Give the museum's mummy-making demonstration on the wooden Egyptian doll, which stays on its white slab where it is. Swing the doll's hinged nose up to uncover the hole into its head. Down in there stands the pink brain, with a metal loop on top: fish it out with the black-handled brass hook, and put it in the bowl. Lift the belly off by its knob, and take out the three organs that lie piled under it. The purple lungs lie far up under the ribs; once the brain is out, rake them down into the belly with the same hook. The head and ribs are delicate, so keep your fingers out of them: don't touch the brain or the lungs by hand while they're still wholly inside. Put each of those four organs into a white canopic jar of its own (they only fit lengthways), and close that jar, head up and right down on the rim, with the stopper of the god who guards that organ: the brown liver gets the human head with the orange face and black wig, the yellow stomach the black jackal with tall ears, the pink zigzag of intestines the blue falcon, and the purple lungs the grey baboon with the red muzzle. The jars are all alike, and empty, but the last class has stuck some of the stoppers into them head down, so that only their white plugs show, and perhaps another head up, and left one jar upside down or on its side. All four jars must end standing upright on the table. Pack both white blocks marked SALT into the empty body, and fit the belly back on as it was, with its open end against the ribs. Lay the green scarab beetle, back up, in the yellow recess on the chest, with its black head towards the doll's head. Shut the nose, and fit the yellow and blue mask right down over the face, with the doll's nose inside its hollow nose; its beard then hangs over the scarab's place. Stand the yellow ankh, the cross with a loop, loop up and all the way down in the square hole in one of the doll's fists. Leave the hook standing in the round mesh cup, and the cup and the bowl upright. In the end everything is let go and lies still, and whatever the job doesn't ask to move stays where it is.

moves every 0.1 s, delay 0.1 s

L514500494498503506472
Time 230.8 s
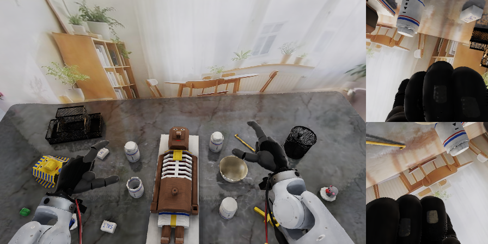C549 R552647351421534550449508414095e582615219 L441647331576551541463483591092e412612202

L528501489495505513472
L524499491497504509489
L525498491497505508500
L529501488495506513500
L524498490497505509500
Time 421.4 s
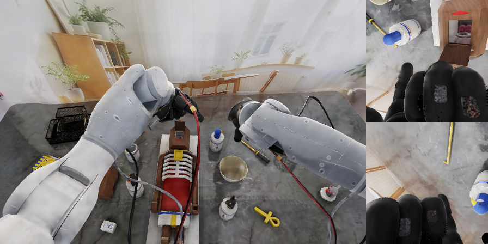C549 R552641363511599498492499400062e600581270 L509634367575551458494569572059e445592282

R516523497500519501500
R517524497500519501500
R516524498500519501500
R517525497500519501500
R516524498501519501500
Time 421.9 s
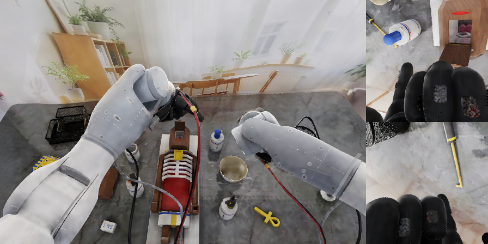C549 R561651363508600497459500409062e595586270 L509634367575551458494569572059e445592282

R517524498501520501500
R510515498500512501500
R509513498500510501500
R510514499500512501500
R510516498500512501500
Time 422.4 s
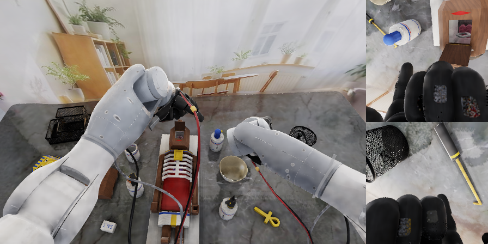C549 R567660362505600497437501422062e589590272 L509634367575551458494569572059e445592282

R506509499500507500500e490511497
R505507499500506500500e491511496
R504510497499507502500
R505509498499506501500
R505507499500506501500
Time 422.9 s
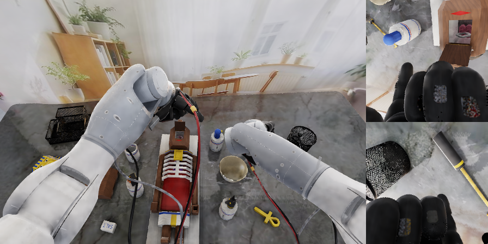C549 R571664362505600496427501431062e584594272 L509634367575551458494569572059e445592282

R504507499500506501500
R505507498500505501500e491510497
R504507498500505501500e490511495
R501507496499504501500
R500504498
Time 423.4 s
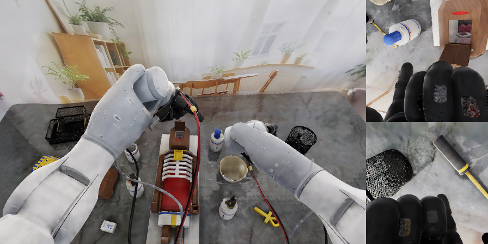C549 R573667362504600497422501438062e581597271 L509634367575551458494569572059e445592282

hold
hold
hold
hold
R501503499500500501473
R501506499500499501473
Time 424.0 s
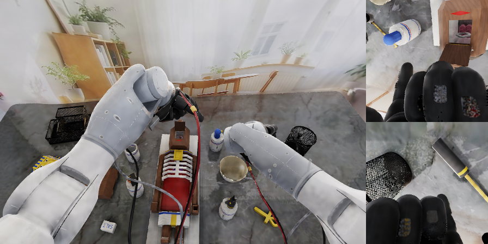C549 R573668362504600496421501438055e580598271 L509634367575551458494569572059e445592282

R502508497500499500488
R503509497
R503509497e495509494
R502508497e494509493
R500508497
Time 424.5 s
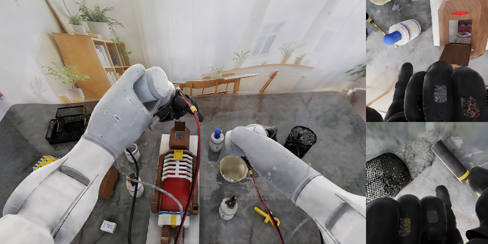C549 R574671362504600497422501437035e579599270 L509634367575551458494569572059e445592282

R500507498499500500487
R500507499500499500487
R500508499500499500495
R501509498
R500507498e493507496
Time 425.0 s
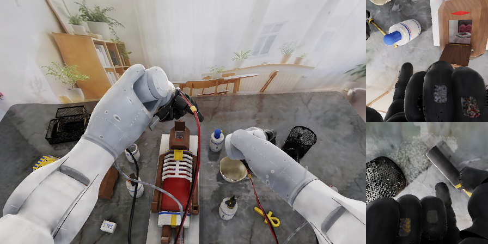C549 R574674361504600497423501437023e577601269 L509634367575551458494569572059e445592282

R500507498e493507495
R499509497
R500508498
R500500500
R500500500
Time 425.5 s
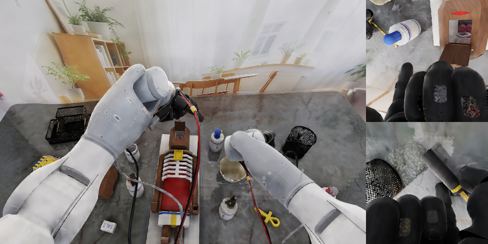C549 R574676361503600497422501437022e575603268 L509634367575551458494569572059e445592282

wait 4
R500501499
R500502499
R500503499
R500504499
R500500500
hold
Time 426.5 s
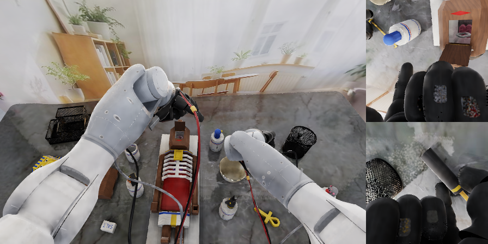C549 R574676361504600497422501437022e574603268 L509634367575551458494569572059e445592282

hold
hold
R500500500500500500479
R500500500500500500479
R500500500500500500491
R500500500500500500491
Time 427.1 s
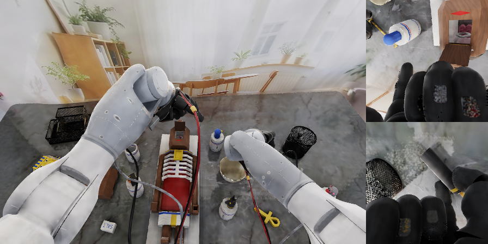C549 R574676361504600497423501437012e575603268 L509634367575551458494569572059e445592282

R500500500500500500491
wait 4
R500488500
R500475500
R501467503
R501466503
R501479502
R501491503e500501498
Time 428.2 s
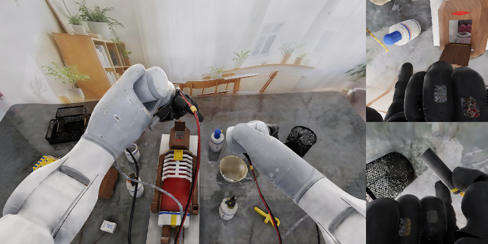C549 R573665361503600496422500437012e580600268 L509634367575551458494569572059e445592282

Re497503498
hold
hold
hold
hold
R500496500 L497498492506505501474
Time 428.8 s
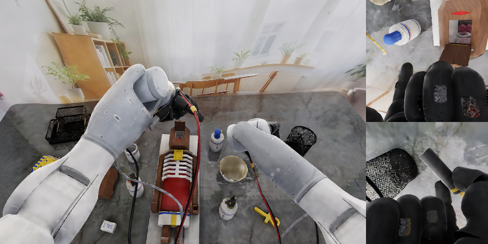C549 R574664361504600497423501437012e580601268 L509634367575551458494569572059e444593281

R501491500 L494496484513510502474
R501487501 L492496479515512503490
R501485501500500501491 L493496479515512503500
R495483498498502506491 L494495480516512503500
R491480496496503510491 L493496479516512503500
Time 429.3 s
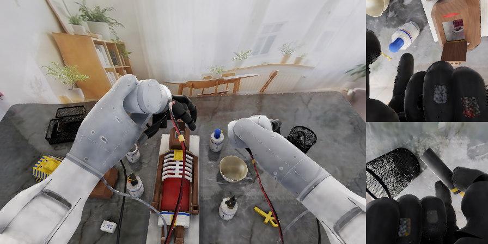C549 R573660360501600495422498437012e582600268 L506632360565564459505551586033e435600274

R487475496495504514491e503496502 L493496478515512503500
R485474495495505516491e502496503 L493496479515511503500
R483474495494506517491 L493495479515512503500
R483474494494505517491 L493495478515512503500
R484473495494506517491 L493495479516512503500
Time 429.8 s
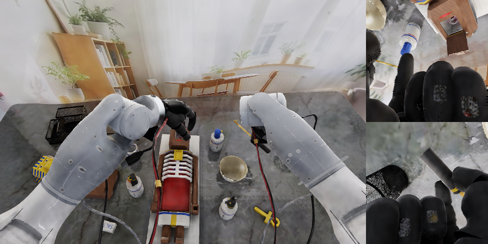C549 R565649356474595484422470446012e583597270 L503629350553577466521526594033e424606265

R485474494494506517491 L493496478515512502500
R485474495494505517491 L493496478515512503500
R484474494493505517491e509485507 L493496478515512503500
R484476494493506517491e514481507 L494496478515512503500
R487479494494506515491 L492497478515511503500
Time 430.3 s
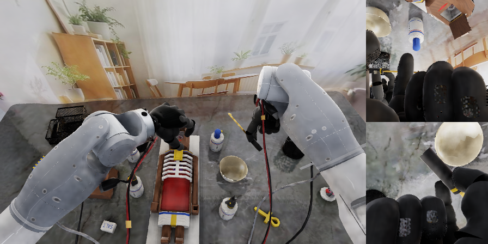C549 R554637351444579475432439459012e585593272 L499626341543588480540501591033e412607256

R484487491493506516491 L493496478515512503500
R481494490493506516491 L493496478514512503500
R479499488493506516491 L493496478514512503500
R477500487493505516491 L493496478515512503500
R477501487492505516491e504503494 L493496478515512503500
